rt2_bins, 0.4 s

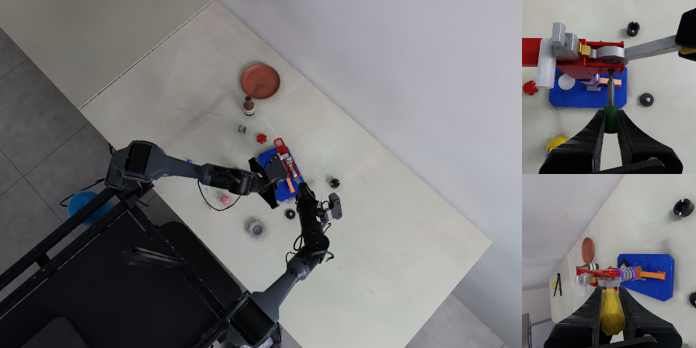R 381 -147 206, 53 65 -55, -19 -54 -82, 18. L 334 -62 165, 44 -14 -89, -31 -95 -1, 16. Camera 105 -255 1337, 18 20 -96, 73 -68 0

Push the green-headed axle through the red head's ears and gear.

0 128 128 128 128 128 128 255 123 130 127 128 128 128 255
